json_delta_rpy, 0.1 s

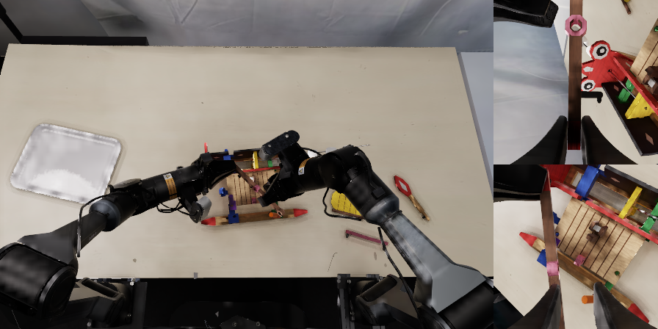R 231 -70 200, 13 42 -90, 62 -74 -26, 24. L 275 25 180, 39 -88 -28, -17 23 -96, 8. Camera 7 2 933, 34 -2 -94, 0 -100 2

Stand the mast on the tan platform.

{"left": {"position": {"x": 0.7, "y": -4.4, "z": -0.5}, "rotation": {"roll": -0.3, "pitch": -0.1, "yaw": -0.2}, "grip": 0.00}}
